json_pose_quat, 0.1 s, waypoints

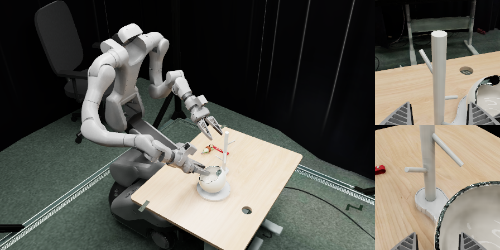R 563 -138 72, 38 66 -64, 87 -50 0, 43. L 539 -4 201, 84 -25 -49, -29 -96 0, 60. Camera 1233 -1289 1257, -46 68 -56, 83 56 0
{"right": {"position": [0.563, -0.138, 0.072], "rotation": [0.212, -0.785, -0.453, -0.366], "gripper": 0.043}, "left": {"position": [0.539, -0.004, 0.201], "rotation": [0.075, 0.853, -0.124, 0.502], "gripper": 0.060}}

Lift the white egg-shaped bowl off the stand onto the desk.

{"right": {"position": [0.564, -0.137, 0.071], "rotation": [0.212, -0.784, -0.453, -0.367], "gripper": 0.000}, "left": {"rotation": [0.074, 0.853, -0.125, 0.501]}}
